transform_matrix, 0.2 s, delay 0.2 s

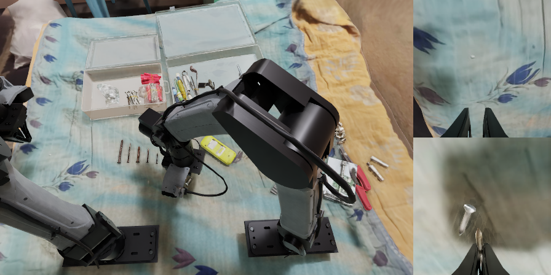R 190 39 8, -4 -4 -100, 28 96 -5, 5. L 240 427 144, -1 -1 -100, -1 -100 1, 13. Camera -41 3 629, 48 -4 -88, -5 -100 2
right matrix: -0.960 0.276 -0.036 0.190 0.278 0.960 -0.044 0.039 0.023 -0.052 -0.998 0.008; gripper: 0.005
left matrix: 1.000 -0.010 -0.015 0.240 -0.010 -1.000 -0.010 0.427 -0.015 0.010 -1.000 0.144; gripper: 0.013

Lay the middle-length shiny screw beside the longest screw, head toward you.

right matrix: -0.834 0.549 -0.046 0.194 0.551 0.834 -0.027 0.043 0.024 -0.048 -0.999 0.052; gripper: 0.000
left matrix: 1.000 -0.010 -0.013 0.240 -0.010 -1.000 -0.009 0.427 -0.013 0.009 -1.000 0.144
